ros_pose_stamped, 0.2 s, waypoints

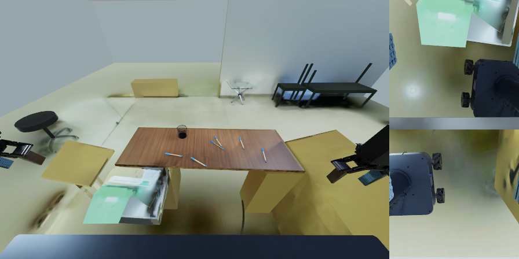R 324 -462 436, 3 3 -100, -6 -100 -3, 84. L 350 507 494, 28 -4 -96, 8 -99 6, 84. Base. Camera 106 -1 820, 78 1 -63, 0 -100 -1
right_pose: {position: {x: 0.3238, y: -0.4625, z: 0.4363}, orientation: {x: -0.999, y: 0.030, z: -0.012, w: 0.017}}
right_gripper: {position: 0.0844}
left_pose: {position: {x: 0.3498, y: 0.5066, z: 0.4937}, orientation: {x: 0.989, y: 0.046, z: 0.139, w: 0.025}}
left_gripper: {position: 0.0844}
base: {forward: 0.0000, left: 0.0000, turn_left: 0.000}

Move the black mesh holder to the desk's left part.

left_pose: {position: {x: 0.3499, y: 0.5067, z: 0.4938}, orientation: {x: 0.989, y: 0.046, z: 0.139, w: 0.025}}
base: {forward: 0.0096, left: -0.0021, turn_left: 0.002}
